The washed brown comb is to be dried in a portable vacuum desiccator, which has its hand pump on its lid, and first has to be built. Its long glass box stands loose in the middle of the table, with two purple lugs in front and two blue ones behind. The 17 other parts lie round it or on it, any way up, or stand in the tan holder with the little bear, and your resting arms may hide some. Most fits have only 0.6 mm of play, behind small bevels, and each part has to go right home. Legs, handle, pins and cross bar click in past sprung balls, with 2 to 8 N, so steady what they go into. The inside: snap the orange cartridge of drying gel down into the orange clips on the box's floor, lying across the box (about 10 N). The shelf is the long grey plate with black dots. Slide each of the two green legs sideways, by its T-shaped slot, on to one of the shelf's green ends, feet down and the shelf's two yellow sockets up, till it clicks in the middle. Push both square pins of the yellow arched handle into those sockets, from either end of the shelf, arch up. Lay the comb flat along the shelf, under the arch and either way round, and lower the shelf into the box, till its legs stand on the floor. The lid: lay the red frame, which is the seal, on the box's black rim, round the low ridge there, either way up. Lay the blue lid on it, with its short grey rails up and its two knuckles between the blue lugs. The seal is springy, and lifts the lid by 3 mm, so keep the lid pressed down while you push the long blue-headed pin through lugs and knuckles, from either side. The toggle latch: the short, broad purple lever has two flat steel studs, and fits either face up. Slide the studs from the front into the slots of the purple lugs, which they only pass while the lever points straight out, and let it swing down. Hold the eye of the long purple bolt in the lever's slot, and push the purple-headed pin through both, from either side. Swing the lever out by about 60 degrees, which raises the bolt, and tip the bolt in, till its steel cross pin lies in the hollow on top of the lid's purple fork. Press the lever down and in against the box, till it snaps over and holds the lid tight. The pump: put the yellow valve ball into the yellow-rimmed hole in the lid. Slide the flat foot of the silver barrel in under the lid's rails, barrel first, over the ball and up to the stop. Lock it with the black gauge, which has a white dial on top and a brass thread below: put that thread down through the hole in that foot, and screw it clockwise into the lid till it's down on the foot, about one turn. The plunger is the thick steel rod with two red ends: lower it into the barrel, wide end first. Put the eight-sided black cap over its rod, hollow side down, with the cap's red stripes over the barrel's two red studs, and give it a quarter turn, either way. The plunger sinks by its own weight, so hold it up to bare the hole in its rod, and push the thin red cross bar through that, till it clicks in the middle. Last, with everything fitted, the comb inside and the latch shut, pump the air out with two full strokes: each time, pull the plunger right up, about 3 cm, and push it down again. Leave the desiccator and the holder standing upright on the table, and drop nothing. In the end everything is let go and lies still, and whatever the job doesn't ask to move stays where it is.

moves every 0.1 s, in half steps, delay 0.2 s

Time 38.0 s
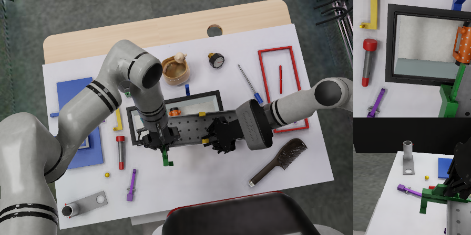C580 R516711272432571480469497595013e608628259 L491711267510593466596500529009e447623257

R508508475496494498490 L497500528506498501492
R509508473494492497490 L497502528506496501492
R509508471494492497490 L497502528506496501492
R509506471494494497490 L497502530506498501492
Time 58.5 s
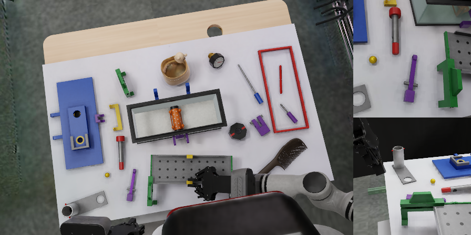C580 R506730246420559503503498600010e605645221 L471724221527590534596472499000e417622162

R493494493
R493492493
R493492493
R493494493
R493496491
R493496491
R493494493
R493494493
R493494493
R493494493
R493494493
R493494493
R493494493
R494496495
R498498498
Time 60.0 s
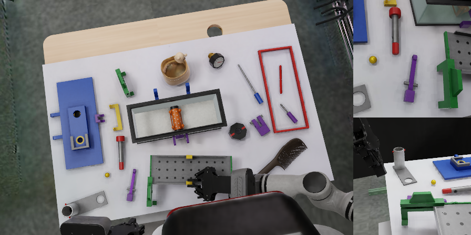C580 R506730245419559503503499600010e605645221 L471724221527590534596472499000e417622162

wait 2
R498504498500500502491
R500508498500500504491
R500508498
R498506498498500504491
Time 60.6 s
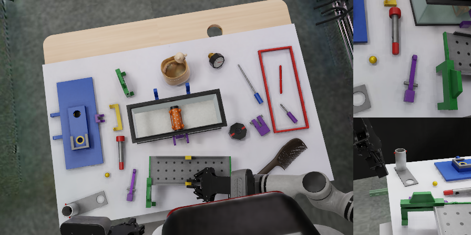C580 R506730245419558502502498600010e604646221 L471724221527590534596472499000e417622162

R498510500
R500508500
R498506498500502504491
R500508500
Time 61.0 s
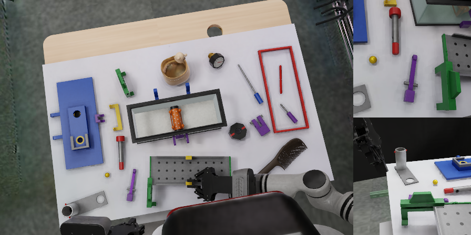C580 R506732245418557502502499600010e602647219 L471724221527590534596472499000e417622162

R498506498
R498506498500500504491
R500510498
R498508498
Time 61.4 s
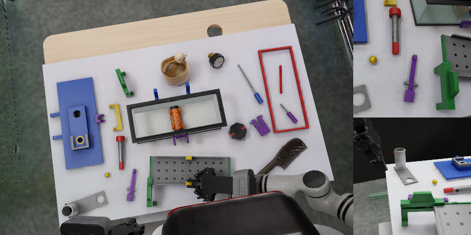C580 R506733245417555503502498600010e600648218 L471724221527590534596472499000e417622162

R500508500500500502491
R504508500
R502510500
R504510500500500502491
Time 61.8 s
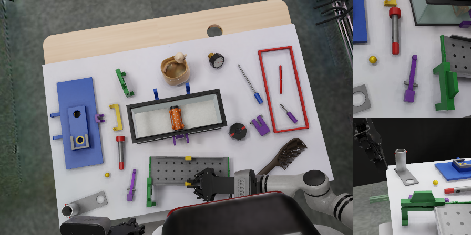C580 R506734245415553502502499600010e598650218 L471724221527590534596472499000e417622162

R504508502
R502506502
R502504502
R504504502
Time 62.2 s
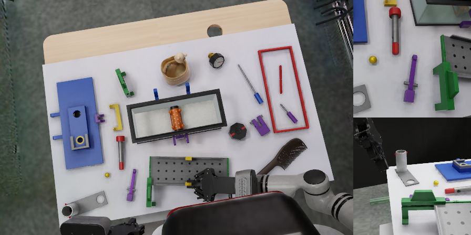C580 R506735245414552502502499600010e596650218 L471724221527590534596472499000e417622162

R504504502
R504504500
R504504500
R504504502
R504504502
R504504500
R504504500
R504504502
R504504502
R504504500
R504504500
R504504502
R504504502
R504504500
R504504500
R504504502
R504504502
R504504500
R504504500
R504504502
R504504502
R504506500
R504510500
R506508501500500498514
R508504501500500498509
R506502501500500498506
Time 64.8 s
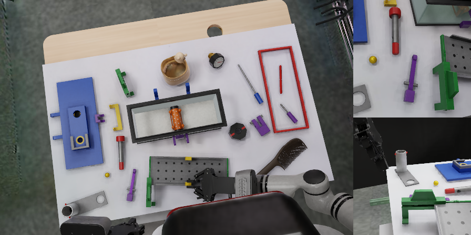C580 R506736245414552502502499600011e596651218 L471724221527590534596472499000e417622162

R504502500
R528486499
R553470497
R549434497499500494500
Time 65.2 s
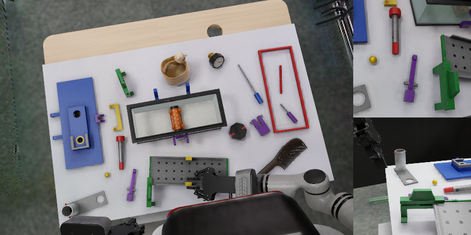C580 R507735245414552502502499600018e598649218 L471724221527590534596472499000e417622162

R528400499497498492500
R524456502495488473500 L518530504
R528510521496488461500 L518530504
R505480557511492473500e516456620 L514508505
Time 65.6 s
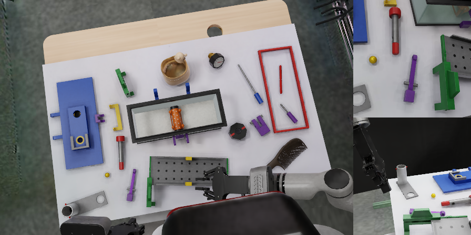C580 R512720244417556499502505600018e611640220 L471725221526590534596472499000e417622162

R484460545504484476500e486482583 L519528508
R494480558502486458500 L518530506
R501502568511490433500 L531538509
R501504554515496445500 L521530508
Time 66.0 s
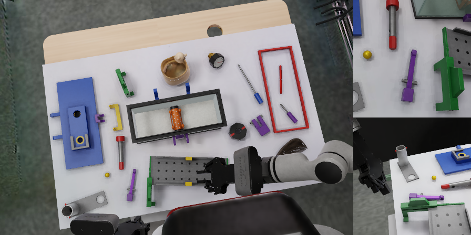C580 R513717251432573491498510599018e612634243 L474730222526590534596472500000e421628163

R489496555518496437500 L531538509500502498500
R500546544513500433500 L521530508
R477574534513494451500 L512508505
R493556507505498472500 L504498502e509500493
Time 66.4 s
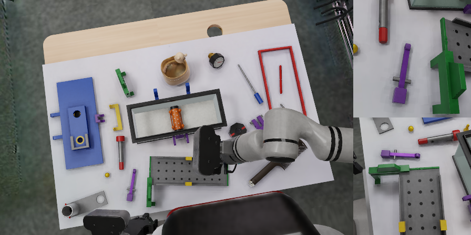C580 R515720263473596497503504600018e591638260 L479738223527590534596472499000e426633165

R488510499 Le507498493
hold
hold
hold
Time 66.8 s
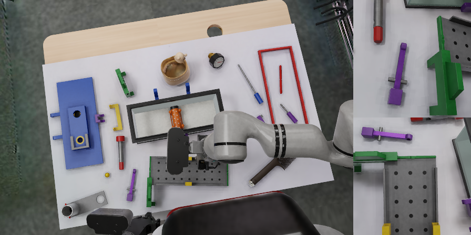C580 R513728265490599501501500600018e573640264 L480739223527590534596472498000e427634164

hold
R474512497500502504500
R450520493499502506500
R443518486499498506500
R461510488
R478518494500500504500e483492508
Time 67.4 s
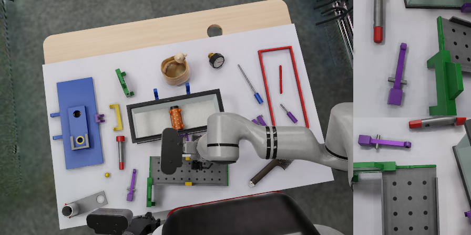C580 R507731265488599501502499600018e570641263 L480739223527590534596472498000e427634164

R486524499e487490511
R490522503
R490518499
R488514495
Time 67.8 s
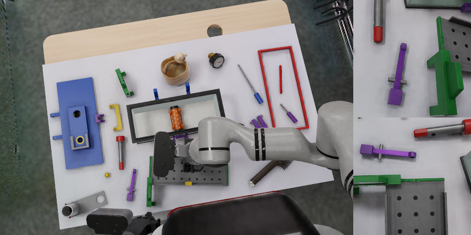C580 R503735264486599501502500600018e566640264 L480739223527590534596472498000e427634164

R494508499e491490511
R496506500e490486515
R498508504
R498512504
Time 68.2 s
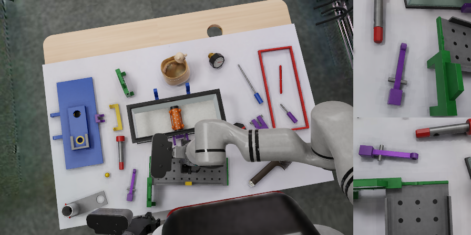C580 R501738263486599500502500600018e564640264 L480739223527590534596472498000e427634164

R496510500
R496506498500498500492
R498504498500498500492e493490509
R498502500500500500485e495488512
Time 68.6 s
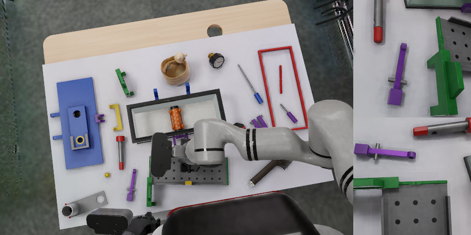C580 R501739264486599501502500600017e562639264 L480739223527590534596472498000e427634164

R500502504502500500489
R500502502500500500491
R500502502500500500491
R500502502500500500491
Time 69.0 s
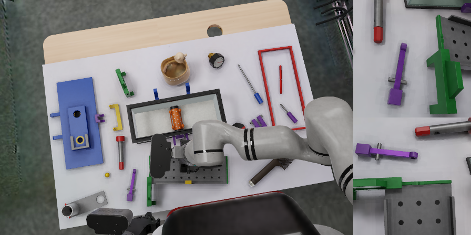C580 R501740263486599501501499600010e561638265 L480739223527590534596472498000e427634164

hold
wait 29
R502500502500500500514
R502500502500500500511
R500502500500500500509
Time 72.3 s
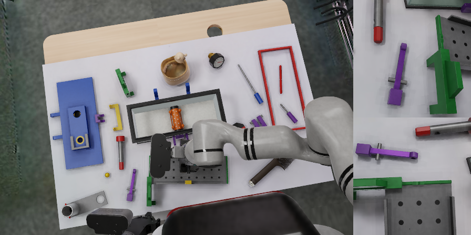C580 R501740263486599500501500600011e561638265 L480739223527590534596472499000e427634164

hold
hold
hold
R506474499
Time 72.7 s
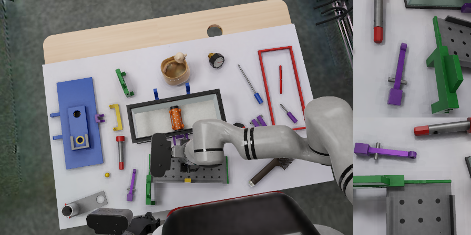C580 R501740264486599501501499600020e562638266 L480739223527590534596472499000e427634164

R514448499
R527454511
R537474514502502496500
R537484512
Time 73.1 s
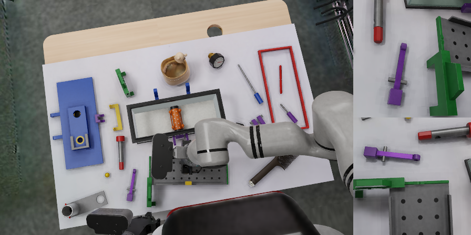C580 R502734263485599500501500600020e564636268 L480739223527590534596472499000e427634164

R527488509
R523490508500500496500e513484513
R520492506e507486513
R513492507
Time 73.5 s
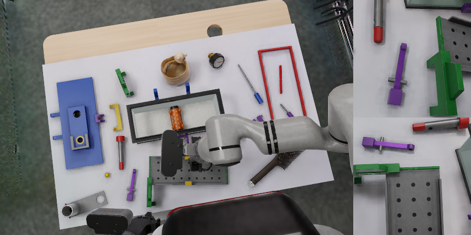C580 R509730264487599501501499600020e569634270 L480739223527590534596472499000e427634164

R514494505
R514494503
R514494503
R514494503
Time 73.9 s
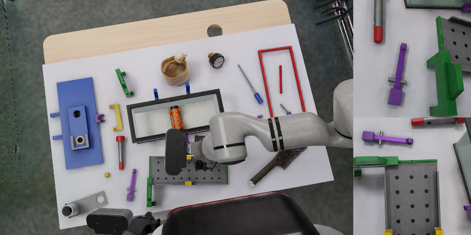C580 R511729265488599501501499600020e571632272 L480739223527590534596472499000e427634164

R508496503
R504500502
hold
hold
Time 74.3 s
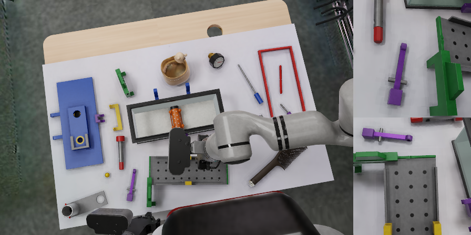C580 R513728265488599501501499600020e572632272 L480739223527590534596472499000e427634164

R474510497
R450518495500498502500
R451510489499496506500
R465514491
R470522499
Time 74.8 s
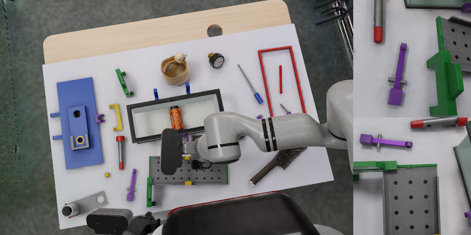C580 R507730265488599501500499600020e568633271 L480739223527590534596472499000e427634164

R470520495500498504500
R482510494
R492512497
R496518500e488498499
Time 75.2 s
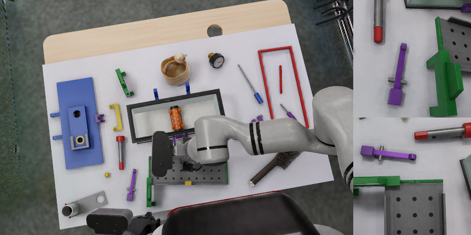C580 R502734264486599501500499600020e563635269 L480739223527590534596472499000e427634164

R496516500e488498499
R494512501
R496506500
R498508500
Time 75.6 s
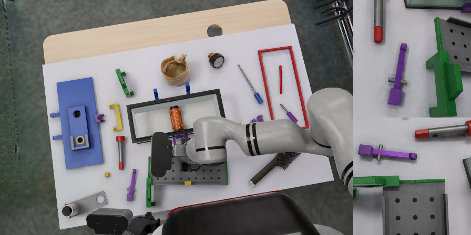C580 R501737264486599500500500600020e562635268 L480739223527590534596472499000e427634164

R498510500
R498510498
R498506498500500500490
R498504500500500500490
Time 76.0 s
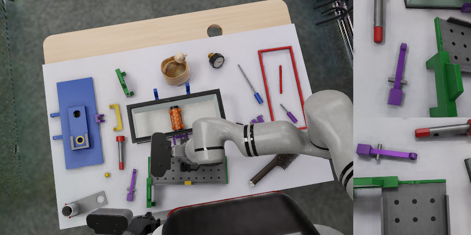C580 R501739264485599500500500600020e561636268 L480739223527590534596472499000e427634164

R498504500500500500483
R500504500500500500488
R500502500500500500491
R500502500500500500491
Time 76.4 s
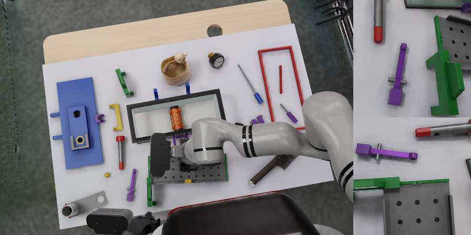C580 R501740264485599500500500600010e560636267 L480739223527590534596472499000e427634164

R500502500500500500491
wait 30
R500502500500500500514
R500502500500500500511
R500502498500500500508
hold
hold
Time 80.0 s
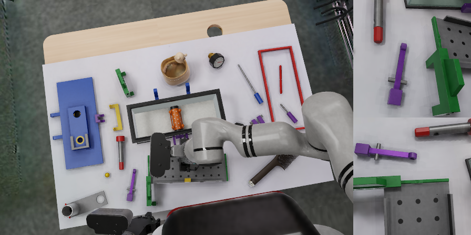C580 R501740264485599501500499600019e560636267 L480739223527590534596472499000e427634164

hold
R506474499
R514448499
R527454513502500498500
